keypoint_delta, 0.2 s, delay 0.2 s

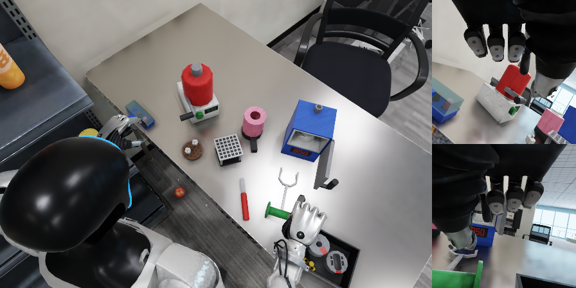R 209 700 170, 1 79 61, -47 55 -69, 34, tips 10 -79 139, 11 -130 136, 15 -88 86, 26 -92 78, 38 -100 70. L -194 642 354, 85 52 9, 14 -38 91, 31, tips 5 82 131, 5 129 131, 11 95 81, 26 99 78, 41 102 69. Camera 781, 0 89 45, 100 0 0

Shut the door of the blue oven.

R568469505459495505442474518t500500500i500500500l500500500 L500500500501499504499502496t500500500i500499500
